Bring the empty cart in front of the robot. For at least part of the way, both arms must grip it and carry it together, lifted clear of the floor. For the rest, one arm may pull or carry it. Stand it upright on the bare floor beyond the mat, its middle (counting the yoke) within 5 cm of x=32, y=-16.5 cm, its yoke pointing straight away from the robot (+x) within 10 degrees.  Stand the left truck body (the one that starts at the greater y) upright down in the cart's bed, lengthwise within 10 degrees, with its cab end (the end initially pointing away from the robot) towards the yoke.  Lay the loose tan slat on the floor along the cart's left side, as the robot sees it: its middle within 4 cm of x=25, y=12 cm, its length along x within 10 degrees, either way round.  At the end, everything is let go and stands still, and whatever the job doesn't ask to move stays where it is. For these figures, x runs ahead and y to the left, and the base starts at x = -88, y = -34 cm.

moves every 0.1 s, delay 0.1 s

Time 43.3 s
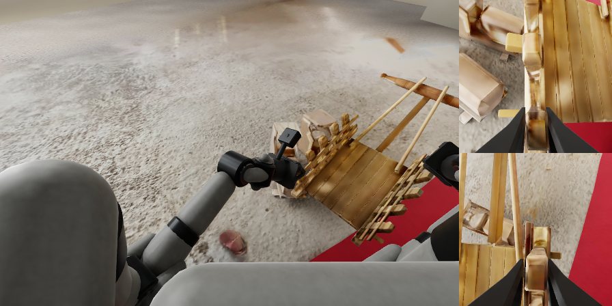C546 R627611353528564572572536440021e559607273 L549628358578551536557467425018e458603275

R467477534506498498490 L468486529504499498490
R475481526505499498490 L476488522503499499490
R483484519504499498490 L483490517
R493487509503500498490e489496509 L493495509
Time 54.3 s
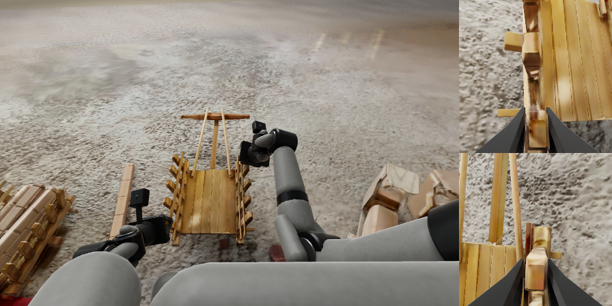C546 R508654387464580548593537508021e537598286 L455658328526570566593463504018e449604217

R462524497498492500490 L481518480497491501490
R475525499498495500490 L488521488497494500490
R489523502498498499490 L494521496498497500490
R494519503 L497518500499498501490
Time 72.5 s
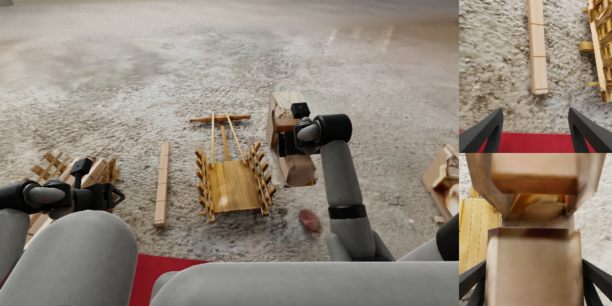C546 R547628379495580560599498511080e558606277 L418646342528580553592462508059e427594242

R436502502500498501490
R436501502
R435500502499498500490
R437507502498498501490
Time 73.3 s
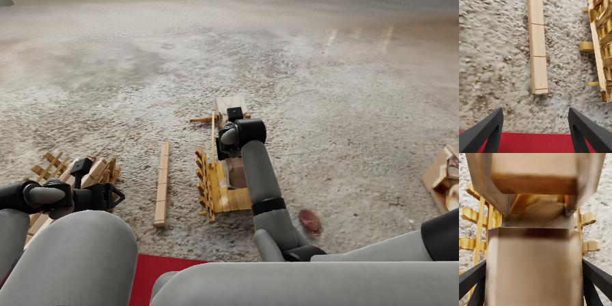C546 R505638382493582557599497515080e530600279 L418646342528580553592462508059e427594242

R494547497494500499490
R493539499496499500490
R490531499497498501490
R491519502e490495503
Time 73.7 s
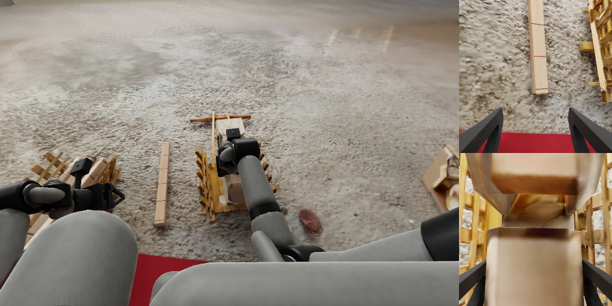C546 R506657380495586551599497514080e529600280 L418646342528580553592462508059e427594242

R491514503e490495502
R488509501
R487509498
R490504499
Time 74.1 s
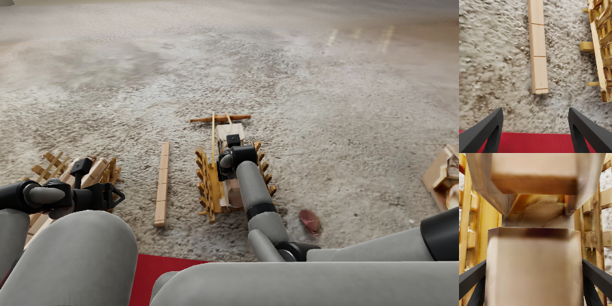C546 R506662381496586551599496514080e528599280 L418646342528580553592462508059e427594242

R490499500
R490496501
R490496501
R490496501
R490496501
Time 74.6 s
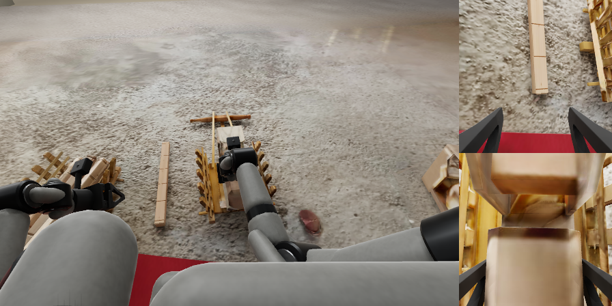C546 R506662380495586551599497514080e528599281 L418646342528580553592462508059e427594242

R491497501
R495500500
R499502499
hold
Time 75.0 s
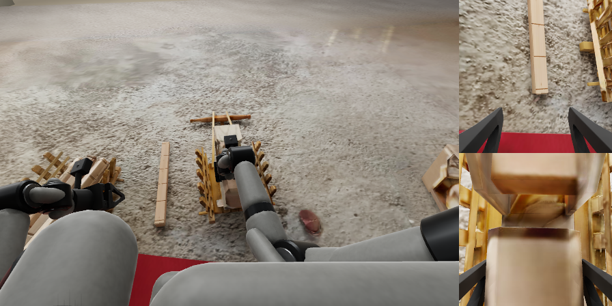C546 R504661381494586551599498516080e527598281 L418646342528580553592462508059e427594242

hold
hold
R500501499500500500514
R500501499500500500511
R500501500500500500510
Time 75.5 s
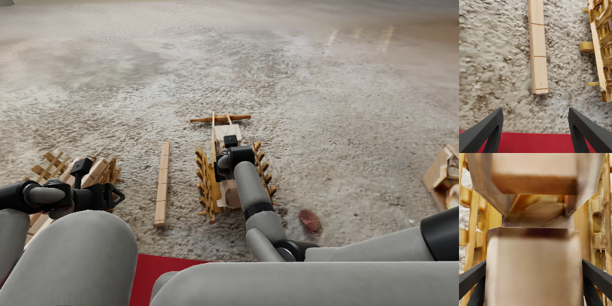C546 R503659383493584554599498516086e527598281 L418646342528580553592462508059e427594242

R503511493497500499500
R504516490496500499500
R503513491497500499500
R502508494
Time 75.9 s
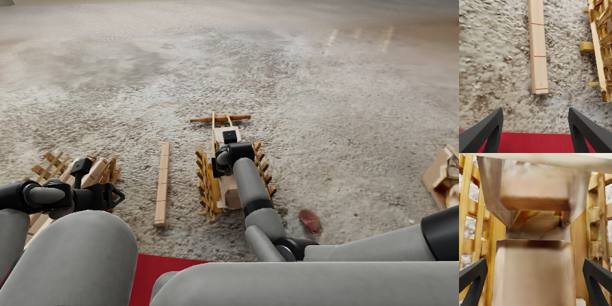C546 R503658383493584554599498516089e527598282 L418646342528580553592462508059e427594242

R501505497
R501503499
R500493497
R501483495
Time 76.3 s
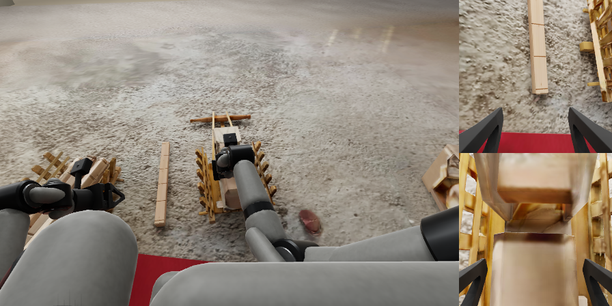C546 R503659381494585552599498516089e527598280 L418646342528580553592462508059e427594242

R502469493
R502462490
R502462489
R501466489
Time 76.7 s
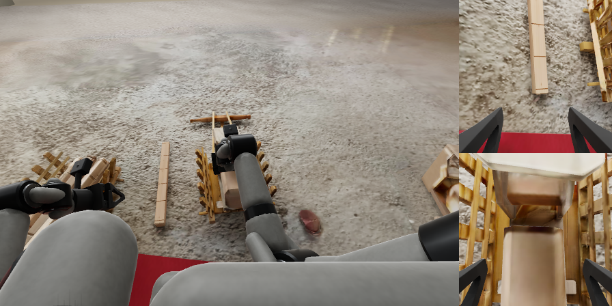C546 R503644378493585553599497516089e527600277 L418646342528580553592462508059e427594242

R502475491
R501482494
R502492496e494499497
R501498498e494499498
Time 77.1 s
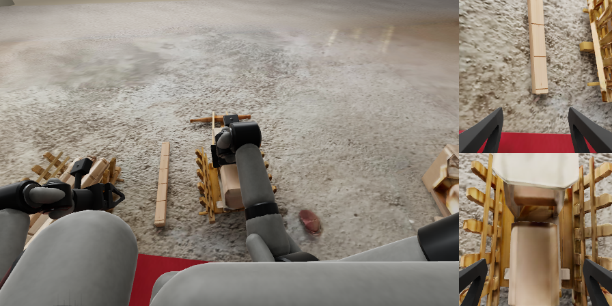C546 R505636376495584553599496516089e526600276 L418646342528580553592462508059e427594242

R498501498
R497498501
R496499500
R497499500
R498499500
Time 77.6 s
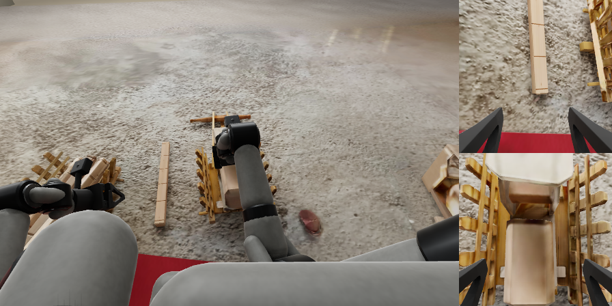C546 R505637375495585553599496516089e525600275 L418646342528580553592462508059e427594242

hold
hold
hold
hold
hold
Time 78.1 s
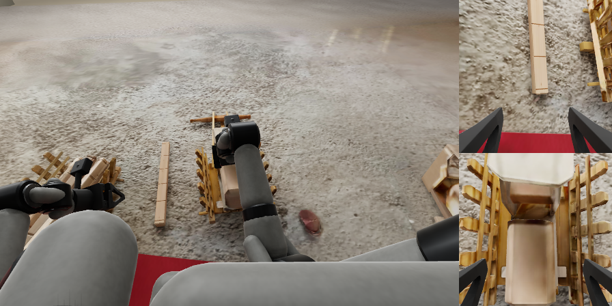C546 R505637375495585553599496516089e525600275 L418646342528580553592462508059e427594242

hold
hold
hold
hold
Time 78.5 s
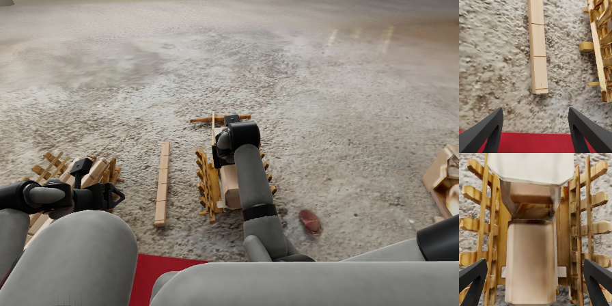C546 R505637375495585553599496516089e525600275 L418646342528580553592462508059e427594242

hold
hold
hold
hold
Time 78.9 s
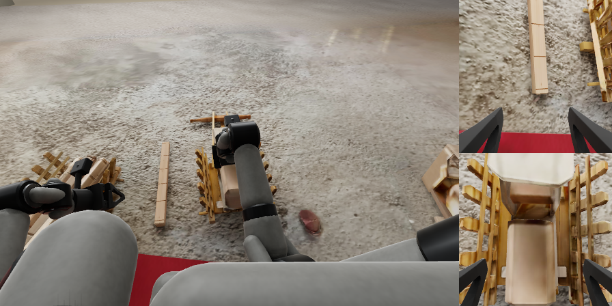C546 R505637375495585553599496516089e525600275 L418646342528580553592462508059e427594242

hold
hold
hold
hold
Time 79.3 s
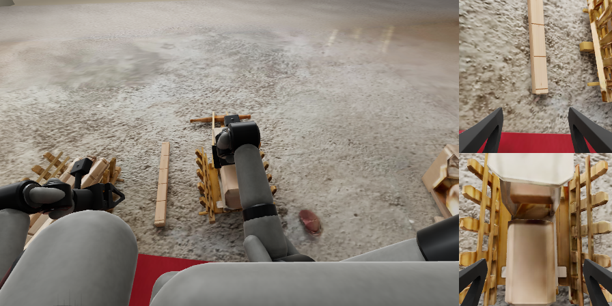C546 R505637375495585553599496516089e525600275 L418646342528580553592462508059e427594242

done
